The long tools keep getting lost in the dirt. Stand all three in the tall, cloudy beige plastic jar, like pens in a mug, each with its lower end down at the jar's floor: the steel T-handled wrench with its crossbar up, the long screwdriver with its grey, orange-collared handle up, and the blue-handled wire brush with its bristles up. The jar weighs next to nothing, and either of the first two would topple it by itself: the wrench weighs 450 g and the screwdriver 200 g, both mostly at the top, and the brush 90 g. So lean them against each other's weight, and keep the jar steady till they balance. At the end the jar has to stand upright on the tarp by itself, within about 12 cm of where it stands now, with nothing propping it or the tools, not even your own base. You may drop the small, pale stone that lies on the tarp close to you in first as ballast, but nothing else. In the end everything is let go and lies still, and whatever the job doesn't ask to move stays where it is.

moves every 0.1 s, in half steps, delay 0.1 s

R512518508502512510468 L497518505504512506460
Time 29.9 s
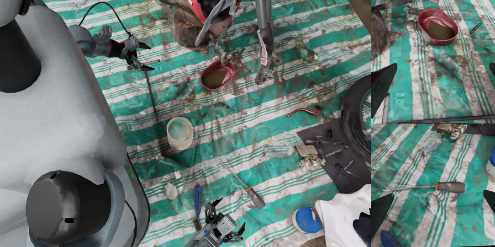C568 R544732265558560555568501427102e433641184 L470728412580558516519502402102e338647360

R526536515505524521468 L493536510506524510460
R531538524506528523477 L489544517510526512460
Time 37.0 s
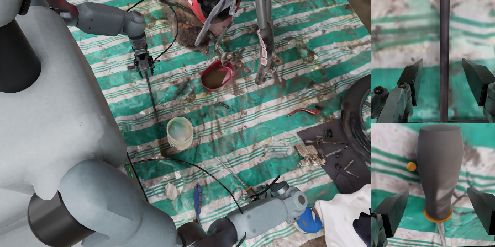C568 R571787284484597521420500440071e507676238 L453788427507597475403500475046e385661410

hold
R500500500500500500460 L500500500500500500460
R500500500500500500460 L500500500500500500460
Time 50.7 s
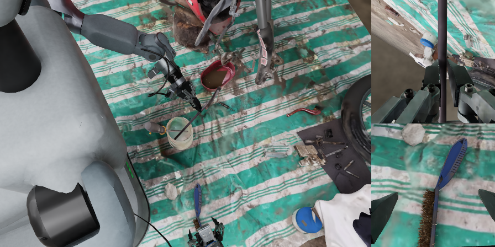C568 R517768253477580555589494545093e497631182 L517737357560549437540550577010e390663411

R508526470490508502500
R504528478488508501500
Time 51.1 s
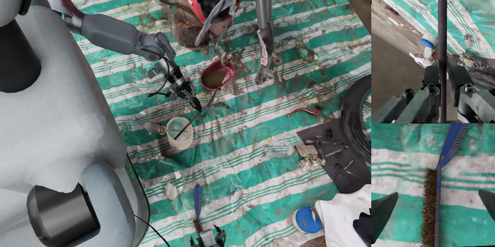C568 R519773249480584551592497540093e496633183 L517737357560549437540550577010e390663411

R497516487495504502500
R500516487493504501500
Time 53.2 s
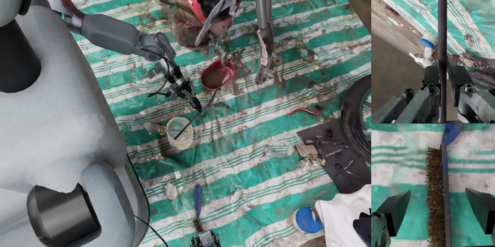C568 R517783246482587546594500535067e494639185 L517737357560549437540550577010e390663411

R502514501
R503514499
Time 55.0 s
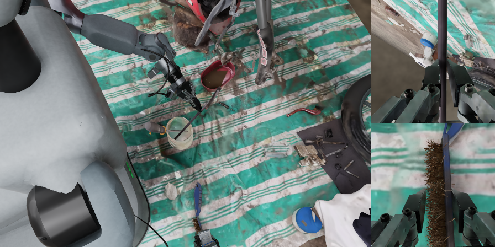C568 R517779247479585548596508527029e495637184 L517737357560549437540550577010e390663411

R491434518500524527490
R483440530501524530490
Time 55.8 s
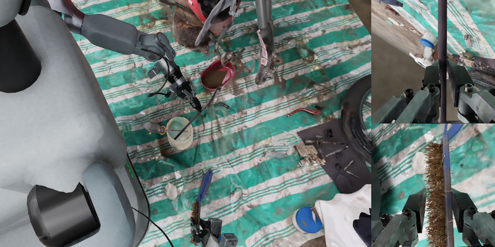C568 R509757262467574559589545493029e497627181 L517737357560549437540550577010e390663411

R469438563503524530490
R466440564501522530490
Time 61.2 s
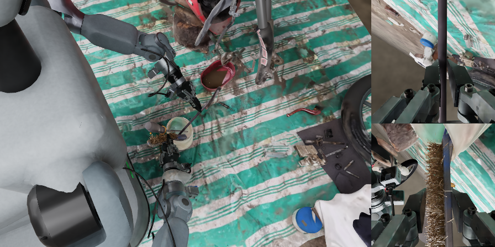C568 R483744333483532593444575464029e483661195 L517737357560549437540550577010e390663411

R504502497
R504502497
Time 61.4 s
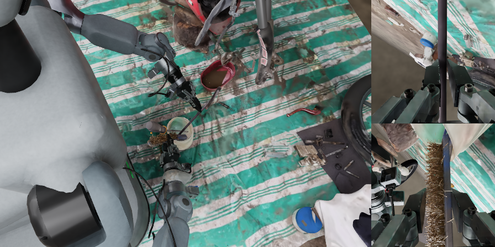C568 R483744333483532593444575464029e483661195 L517737357560549437540550577010e390663411

R504502497
R504502497
R504502497
hold
L500500500500500500540
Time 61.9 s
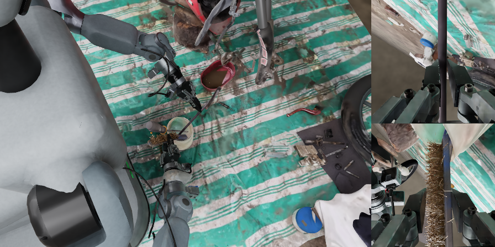C568 R484744333483532593444575464029e483661195 L517737357560549437540550577010e390663411

L500500500500500500540
L498502499500500500540
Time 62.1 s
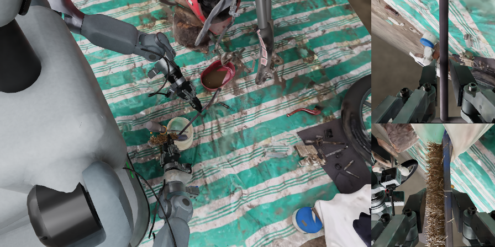C568 R484744333483532593444575464029e483661195 L518737357560548437540550577035e390663411

L496504500502500501524
L496506500502500501511
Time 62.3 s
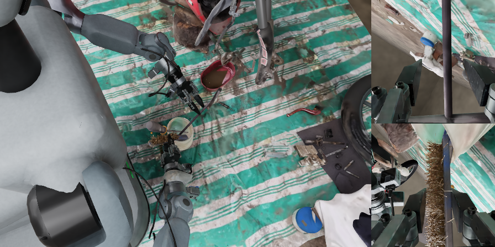C568 R484745333483532593444575464029e483661195 L518736357561548437540550577055e390663411

L496504500
L496506503
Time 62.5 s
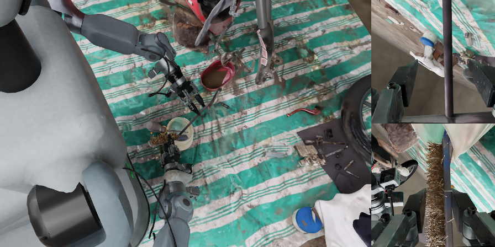C568 R484745333483532593444575464028e483661195 L518736356561548437541550577059e390663411

L497504501
L497504501
hold
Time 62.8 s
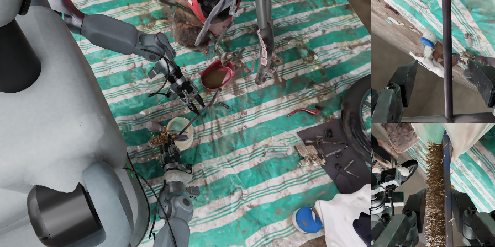C568 R484745333483532593444575464028e483661195 L518737356561549437540550577059e390663411

hold
hold
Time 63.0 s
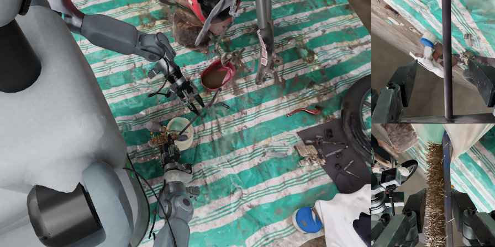C568 R484745333483532593444575464028e483661195 L518737357561549437540550577059e390663411

hold
R500500500500500500540
R500500500500500500540 L499500502
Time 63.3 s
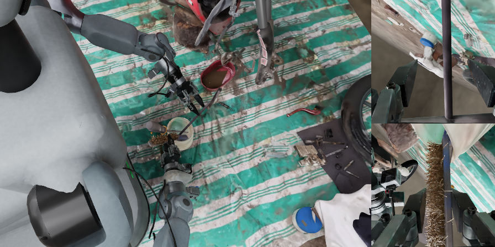C568 R484745333483532593444575464032e483661195 L518737357561549437540549577059e390663411

R500498500501500498540 L499498502
R501498498501500498540
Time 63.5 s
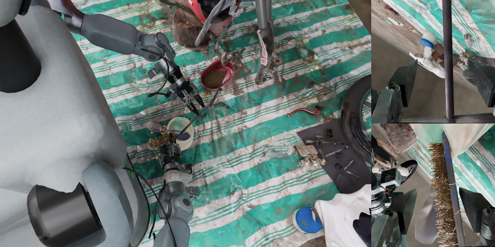C568 R484745333483532593445575464066e483660195 L517737357560549437540549577059e389663411

R506484474500500500528e522470482 L485478517
R509470451500500500516e529448468 L468460533
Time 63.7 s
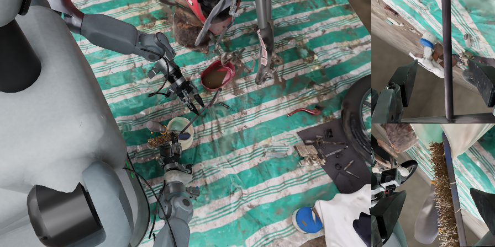C568 R485743329483533593444575464091e486656193 L515735359560549437540550577059e387660413

R510464443500498500505 L463452544
R508446439 L459436542
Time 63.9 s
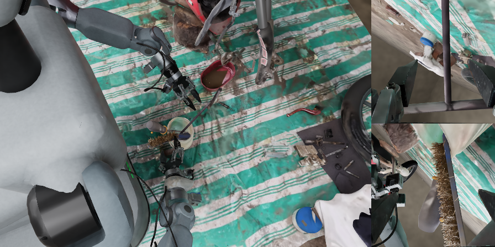C568 R486741324483533593444575464093e488652190 L512731363560549437540550577059e384656415

R510434429 L455422547
R509416442 L464404540
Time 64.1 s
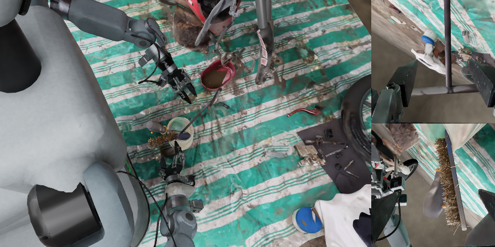C568 R488733315483533593444574463093e491641184 L506722369560549437539550577059e379646419

R503402463 L474396525
R499432488 L488434505
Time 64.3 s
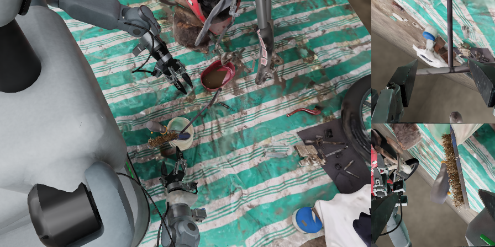C568 R488726312483533593444574463093e493634182 L504714371561549437539550577059e377640421

R497474501 L497478496
R496496503 L498500495
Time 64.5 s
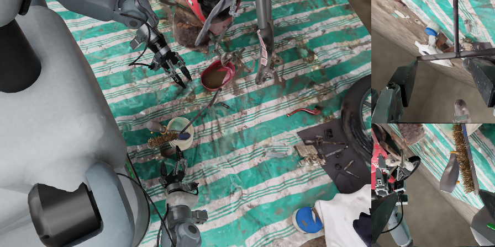C568 R488723312482532593444575463093e494630181 L504711371560549437540549577059e376637422

hold
hold
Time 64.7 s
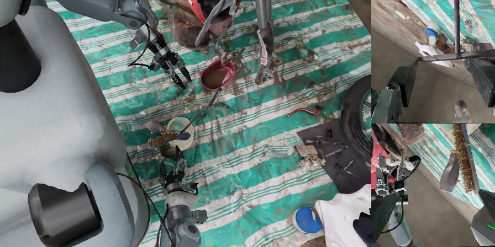C568 R488723312483532593444575463093e494630181 L504711371560549437540549577059e376637422

hold
hold
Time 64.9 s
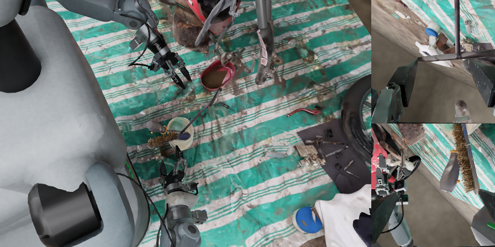C568 R488723312483532593444575464093e494630181 L504711371560549437540549577059e376637422

hold
hold
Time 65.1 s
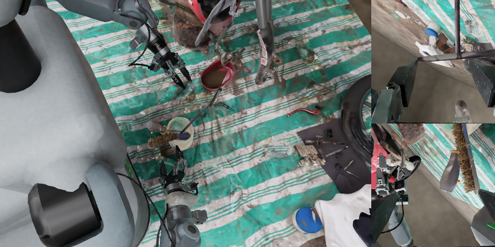C568 R488722312483532593444575464093e494630181 L504711371560549437540549577059e376637422

hold
hold
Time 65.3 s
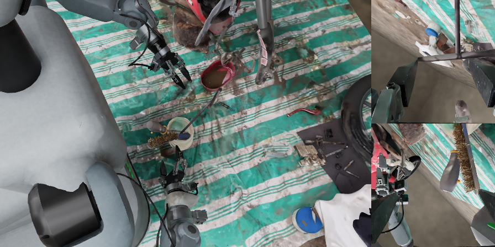C568 R488722312483532593444575464093e494630181 L504711371560549437540549577059e376637422

hold
hold
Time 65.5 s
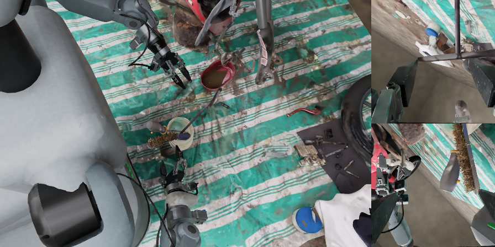C568 R488722312483532593444575464093e494630181 L504711371560549437540549577059e376637422

hold
hold
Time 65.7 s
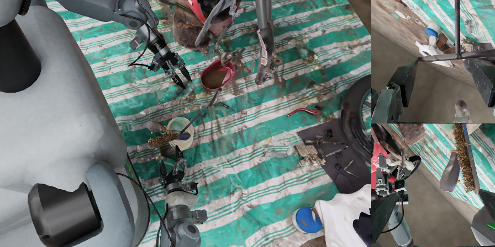C568 R488722312483532593444575464093e494630181 L504711371560549437540549577059e376637422

done
